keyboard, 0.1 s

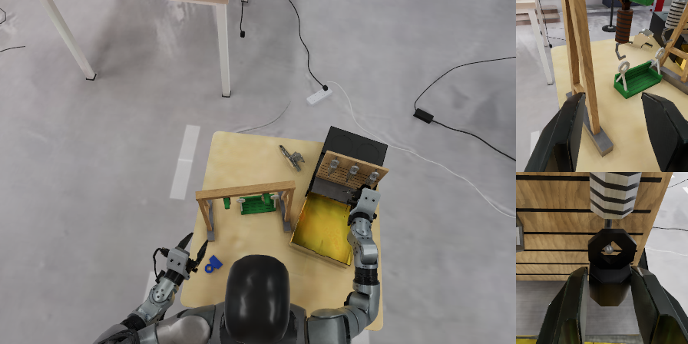R 345 939 362, 30 38 88, 95 1 -32, 28. L -146 911 207, 44 18 88, 89 -1 -45, 42. Camera 1073, 2 91 42, 100 -2 0

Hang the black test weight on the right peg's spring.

R> d1 f1 w1 x28
